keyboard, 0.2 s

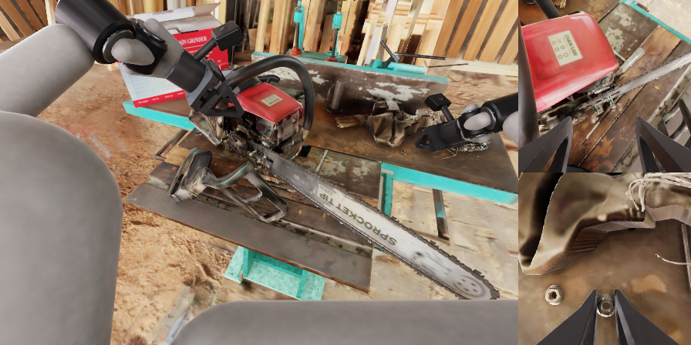R 457 472 572, -16 80 57, 96 -1 29, 15. L -52 263 448, 67 71 23, 32 0 -95, 53. Base. Camera 496, -1 71 70, 100 1 0

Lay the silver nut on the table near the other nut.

R> a2 f1 x6
